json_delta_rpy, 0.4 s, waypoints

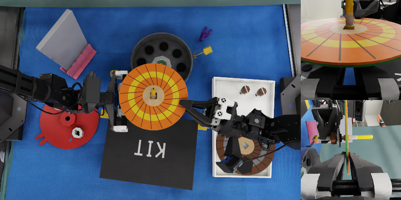R -20 -72 186, 29 96 4, 1 -5 100, 4. L -1 3 137, 1 -100 1, -100 -1 1, 7. Camera -141 -7 792, 21 2 -98, 1 -100 -2

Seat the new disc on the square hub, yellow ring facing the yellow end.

{"right": {"position": {"x": -0.8, "y": 0.2, "z": -13.0}, "rotation": {"roll": -0.2, "pitch": -0.4, "yaw": 0.2}, "grip": 0.00}, "left": {"position": {"x": -0.1, "y": 0.0, "z": 0.0}, "grip": 0.00}}
